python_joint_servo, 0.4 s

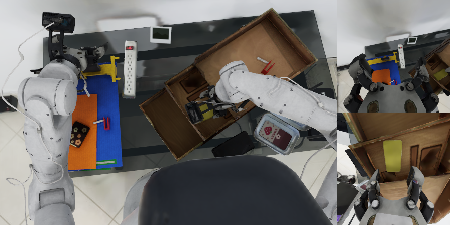R joints -7 -46 -7 -98 -31 -47 60, 384 -147 127, -4 18 -98, 96 28 1, 77. L joints 54 -69 -82 -113 64 8 -80, 556 230 366, 79 -15 -59, -19 -98 0, 120. Camera 185 28 1056, 20 -2 -98, -11 -99 0
right.servo_j([-0.117, -0.795, -0.114, -1.707, -0.544, -0.821, 1.042])
right.gripper.move(0.077)
left.servo_j([0.943, -1.207, -1.428, -1.964, 1.113, 0.135, -1.402])
left.gripper.move(0.120)

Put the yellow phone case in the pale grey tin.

right.servo_j([-0.221, -0.853, -0.127, -1.612, -0.697, -0.810, 0.938])
